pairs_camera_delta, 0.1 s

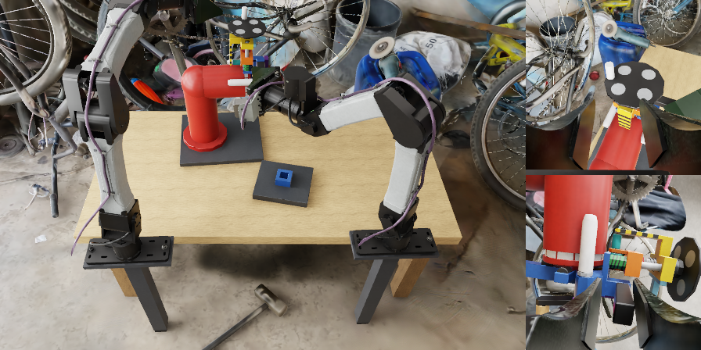R -21 -262 1159, -74 -45 50, -9 -67 -74, 35. L -122 -423 1076, 87 -28 41, 47 71 -53, 49. Camera 1402, 0 -66 -75

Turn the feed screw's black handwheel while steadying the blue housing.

R: position x=+8 y=-11 z=-1 rotation rx=+0.1 ry=-1.0 rz=+4.1 grip=+5 | L: rotation rx=-0.2 ry=+0.0 rz=+0.0 grip=+1
